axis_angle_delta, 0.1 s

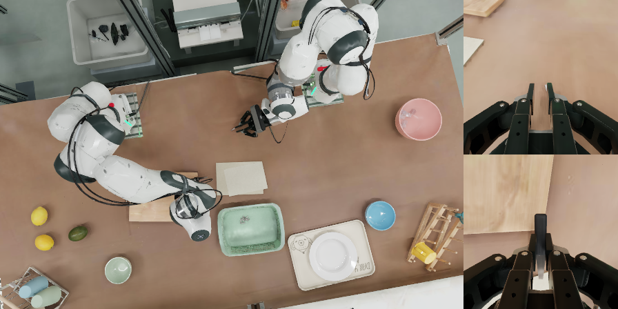R 337 -175 64, -58 -5 -82, -82 2 58, 12. L 127 65 40, 7 -84 -54, -100 -9 1, 19. Camera 344 -4 1380, -7 1 -100, 18 98 0

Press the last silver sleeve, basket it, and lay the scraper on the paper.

right rotation: 0.39 -0.80 -0.46 0.1; gripper: 0.0
left position: -1.1 0.1 0.1; rotation: -0.65 -0.15 -0.74 3.2; gripper: 1.9
